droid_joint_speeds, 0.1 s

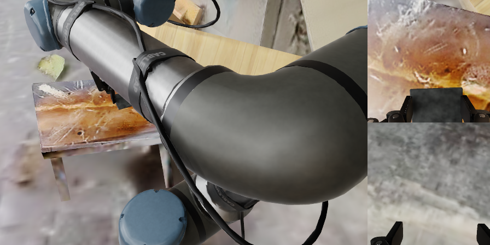R joints -74 -55 -111 -78 82 14, 380 -374 417, 48 -3 -88, -1 -100 2, 88. L joints 6 -64 -122 -86 91 14, 95 614 238, 0 0 -100, 99 -14 0, 59. Camera -127 -19 770, 37 63 -68, 86 -51 0

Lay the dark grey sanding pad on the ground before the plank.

[0.00, 0.00, 0.00, 0.00, 0.00, 0.00, 0.00, -0.30, 0.52, -0.09, -0.39, 0.00, -0.16, 0.35]
